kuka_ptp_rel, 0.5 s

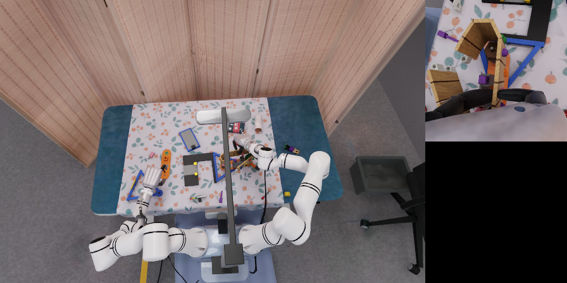R joints 56 -75 46 -97 -143 -46 78, 452 -112 152, -27 37 -89, 95 23 -19, 4, tips -5 101 110, -21 107 143, -26 82 95, -39 82 75, -56 86 66. L joints 1 -88 -28 -83 116 59 11, 358 275 123, 28 -62 -73, 84 -21 50, 47, tips 18 89 122, 37 135 141, 39 81 90, 54 82 79, 65 87 60. Camera -110 31 1359, 46 -1 -89, -7 -100 -2

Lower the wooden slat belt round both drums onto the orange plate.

R: PTP_REL {A1 -0.76, A2 -2.36, A3 -0.70, A4 1.46, A5 -2.64, A6 0.65, A7 0.46}
R: GRIP(0.0)
L: GRIP(52.6)
L: SET_index({index_x -0.1, index_y 0.9, index_z 0.1})
